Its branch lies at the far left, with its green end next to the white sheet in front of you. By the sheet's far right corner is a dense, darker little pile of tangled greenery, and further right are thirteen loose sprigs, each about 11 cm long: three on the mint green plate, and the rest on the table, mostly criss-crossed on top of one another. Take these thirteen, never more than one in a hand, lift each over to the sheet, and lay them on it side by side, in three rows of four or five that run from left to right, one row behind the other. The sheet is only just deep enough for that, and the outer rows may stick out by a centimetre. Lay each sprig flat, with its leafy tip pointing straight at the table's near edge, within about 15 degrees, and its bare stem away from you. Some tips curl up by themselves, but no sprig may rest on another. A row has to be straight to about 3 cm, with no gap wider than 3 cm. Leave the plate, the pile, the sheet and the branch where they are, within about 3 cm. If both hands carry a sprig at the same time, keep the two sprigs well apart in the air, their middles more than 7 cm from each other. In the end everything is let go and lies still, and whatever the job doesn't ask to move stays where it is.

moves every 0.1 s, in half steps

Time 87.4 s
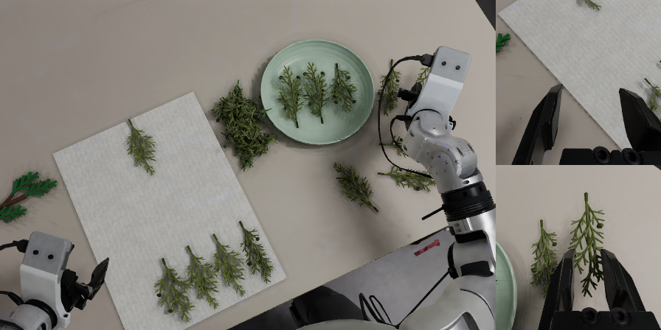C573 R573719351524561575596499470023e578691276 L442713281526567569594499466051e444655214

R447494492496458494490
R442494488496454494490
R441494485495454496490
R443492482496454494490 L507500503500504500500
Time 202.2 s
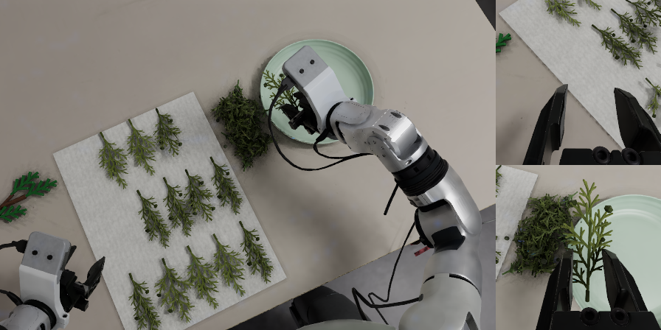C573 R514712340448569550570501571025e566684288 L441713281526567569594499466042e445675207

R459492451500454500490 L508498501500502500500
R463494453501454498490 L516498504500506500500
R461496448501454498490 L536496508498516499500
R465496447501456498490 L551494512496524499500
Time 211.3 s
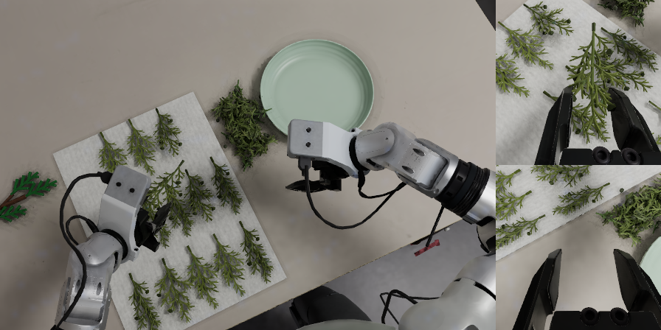C573 R514711312430571503506501600047e581673283 L466716302536567564588498452031e446687230

R536502529499534502500 L437502533501454498490
R532502523499528502500 L436502531501454498490
R523502518500520500500 L435500528503454499490
R519504512501516498500 L436500526503454499490
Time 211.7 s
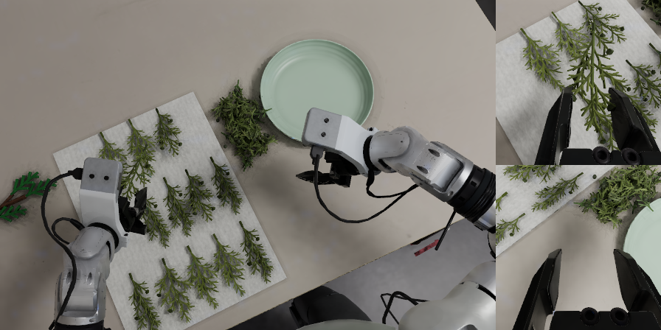C573 R519711316431571516523501597047e584673281 L455718308518567572598497479031e448690232

R511502504498508499500 L437500524500454500490
R510504502 L437502522500454500490
R508504501 L441506518498456499490
R508504501 L445508515497458501490
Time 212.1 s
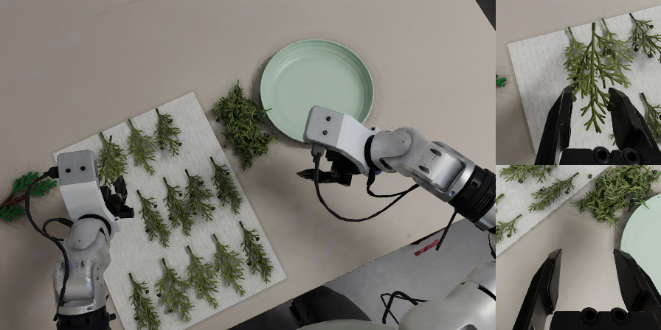C573 R520711317431570518526501597047e584673280 L444720312495567574599496510031e452693237

R506504500 L462502509497472501490
R506504500 L467502506497476503490
R506504500 L470502505499476504490e518508520
R507504499 L476502507499480502490e518510520
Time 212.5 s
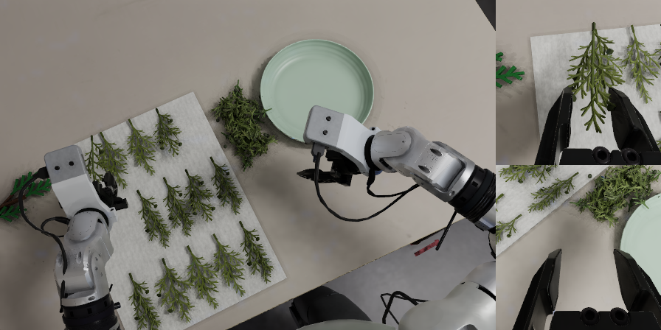C573 R520711317431570518526501597047e584673280 L439722313485569571597496525031e455695240

R507504499 L474500505499482504490
R504502500 L475500503498484506490
R504500500 L483502504499486504490
R504502500 L488498504499490504490
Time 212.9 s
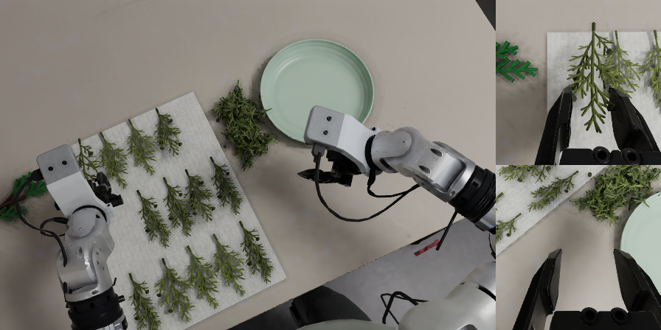C573 R520711317431571518526501597047e584673280 L435723313477570567594497535031e457696242

L489496506499490504490
L489496506499490504490
R504502500 L491498505499492504490
R504502500 L492496503500494504490
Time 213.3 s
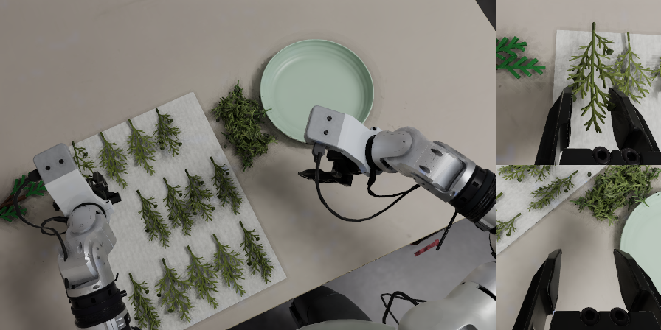C573 R520711317432571518526501597047e584673280 L433725313472571564591499541031e458696244

L498490506
L501488507
L501490507
L501490507
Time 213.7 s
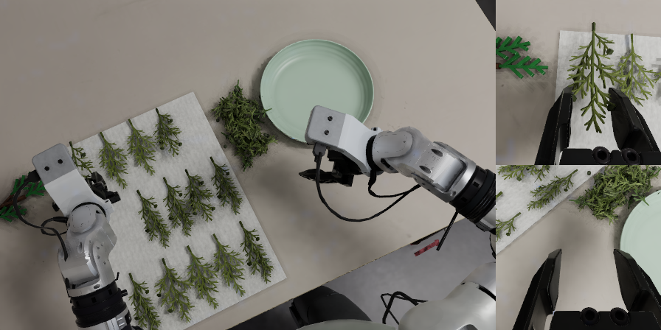C573 R521711317432571518526501596047e584673280 L433725313471571564590499543031e458696244

L503490508
L503490508
L503490508
L503488508
L503488508
L504490506
L504490506
L504490506
L504490506
L504490506
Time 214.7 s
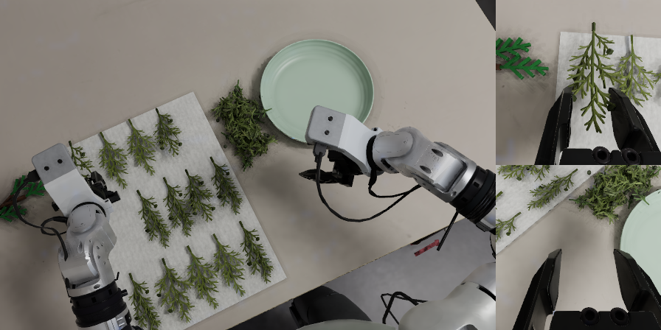C573 R521711317432571518527502596047e584673280 L433724313471571564591499542031e458696244

L504492506
L502494505
L501496503
hold
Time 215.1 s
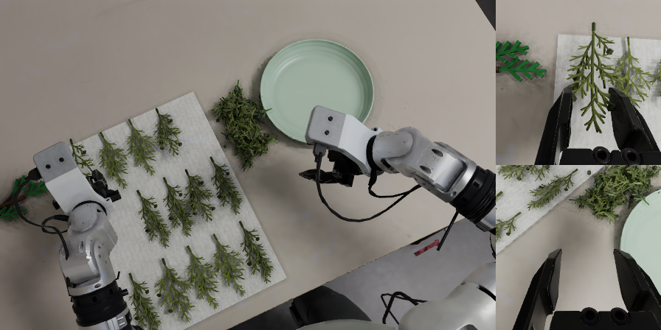C573 R521711317432571518527502596047e584673280 L433724314471570565591499542031e458696244

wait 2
L499506502498502499490
L499514504496502499490
L497524501
L496526500
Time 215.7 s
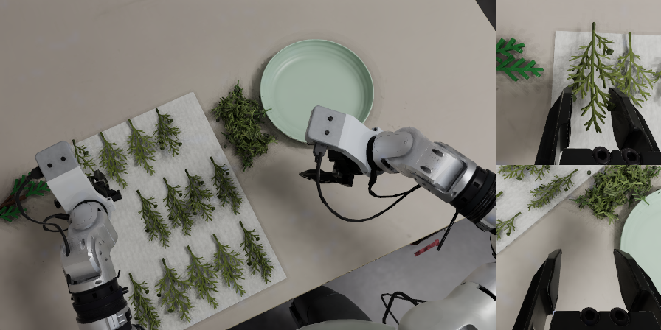C573 R521711317432571518527502596047e584673280 L433726314472572564591499541031e458696245

L496524500
L498528499
L501524498
L500518500
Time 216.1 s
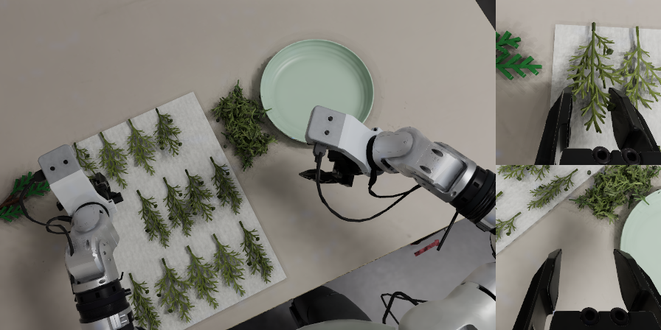C573 R521711317432571518527502596047e584673280 L433730314471571564591500541031e459696244

L500510500500500500514
L500506500498500499512
L501504498500500500510
L501504498
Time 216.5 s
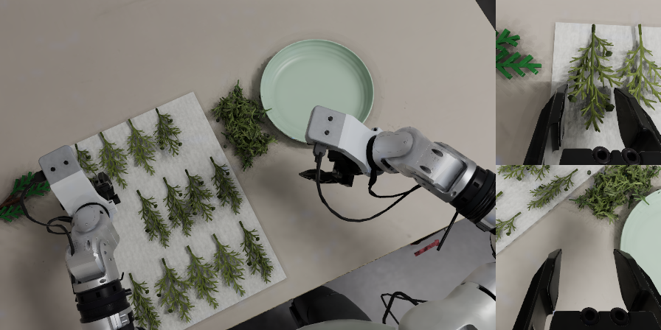C573 R521711317432571518527502596047e584673280 L433730314471571564591500541041e459697244

hold
hold
L500492500
L500482500
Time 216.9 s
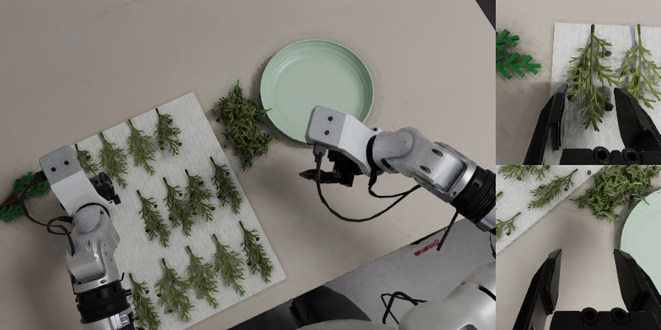C573 R521711317432571518527502596047e584673280 L433730314471571564591500541041e459697244

L500470500
L500460500
L498456499
L498458499
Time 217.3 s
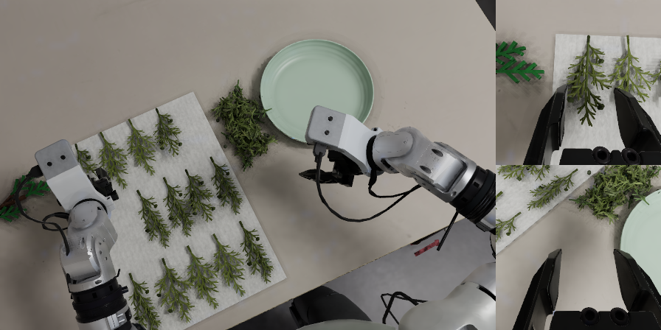C573 R521711317432571518527502596047e584673280 L433724314471571564591500541041e458695245

L490456498
L484456498503500499500
L467464487504500500500
L452470479
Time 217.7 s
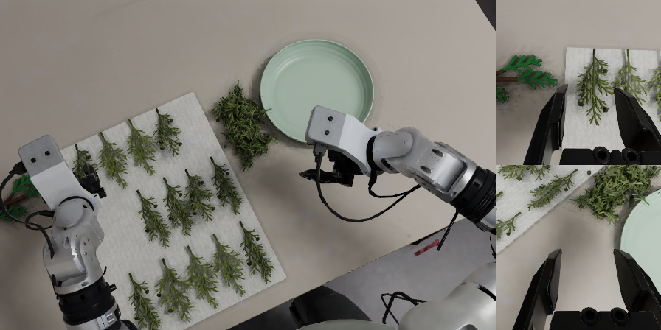C573 R521711317432571518527502596047e584673280 L429717313471570565591500541041e455692245

L442482466
L440496455
L456500463
L463504464
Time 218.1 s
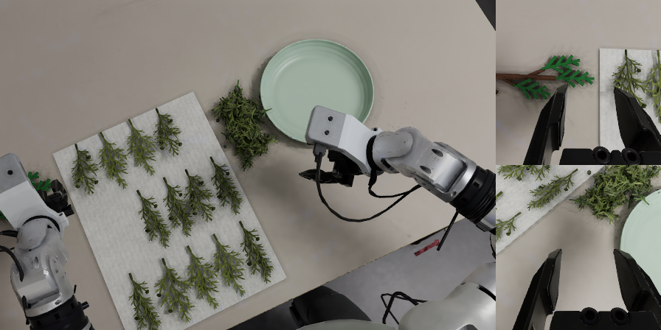C573 R521711317432571518527502596047e584673280 L419715306471570565591500541041e450688239

L465502464500500496500
L462504461
L471502471
L477504476
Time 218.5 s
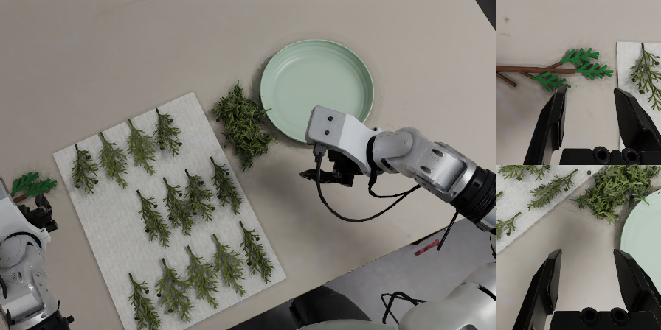C573 R521711317432571518527502596047e584673280 L414715301472570565592499540041e447687235

L477502476498498499500
L479500477
L480500479
L481502482
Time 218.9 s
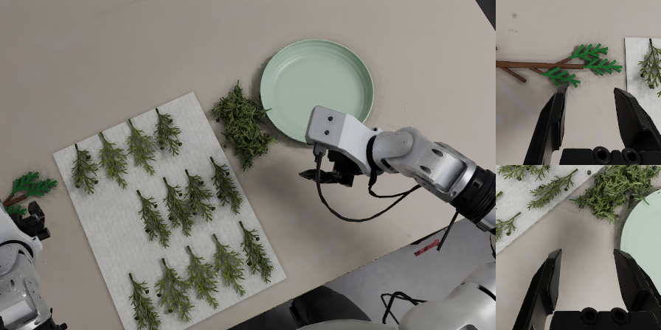C573 R521711317432571518527502596047e584673280 L412715298473571565592499540041e446686233

L483502484
L483502483
L481500482
L483498483
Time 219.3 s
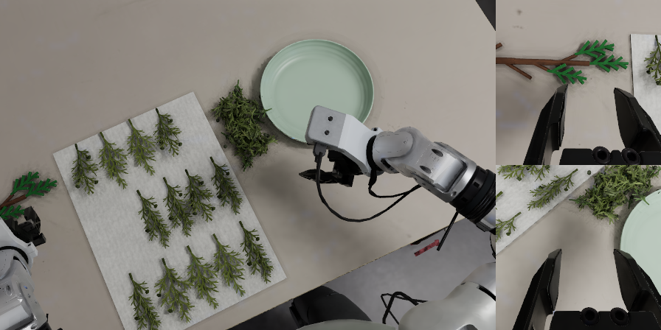C573 R521711317432571518527502596047e584673280 L411716296473571565592499540041e446685231

L485498488
L490500492
L490498494
L490498494
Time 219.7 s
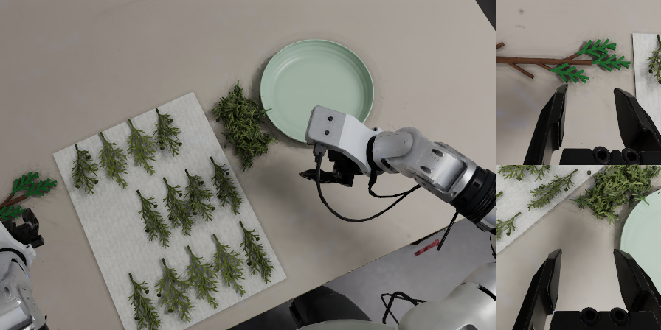C573 R521711317432571518527502596047e584673280 L410716296473571565592499540041e446685231

L490498494
L490498494
L491496494
L491496494
L491496494
L491496494
L491496494
L493498495
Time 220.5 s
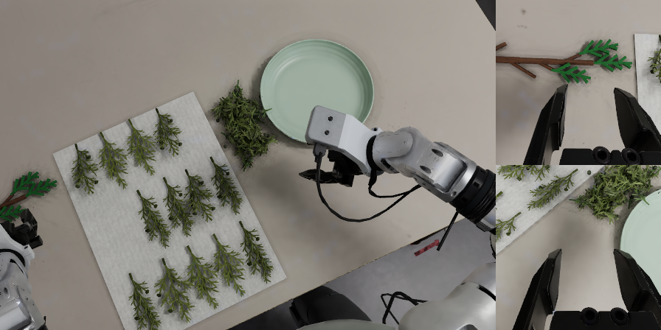C573 R521711317432571518527502596047e584673280 L410716295472571565591499540041e446685231

L495498496
L497500497
hold
hold
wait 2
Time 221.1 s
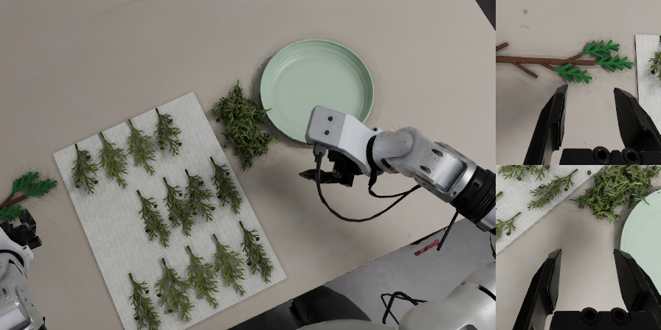C573 R521711317432571518527502596047e584673280 L409716295472571565591499541041e446685231

hold
hold
hold
hold
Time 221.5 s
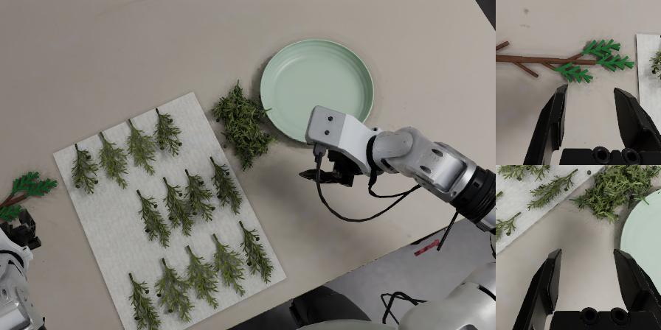C573 R521711317432571518527502596047e584673280 L409716295472571565591499541041e446685230

hold
hold
hold
hold
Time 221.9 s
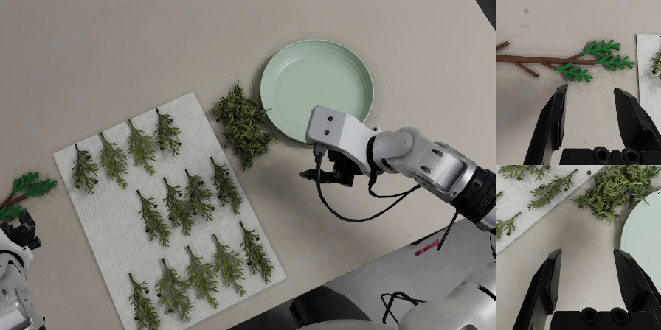C573 R521711317432571518527502596047e584673280 L409716295472571565591499541041e446685230

hold
hold
hold
hold
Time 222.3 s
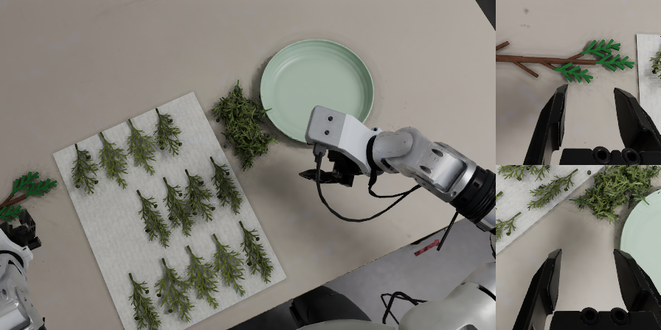C573 R521711317432571518527502596047e584673280 L409716295472571565591499541041e446685230

done
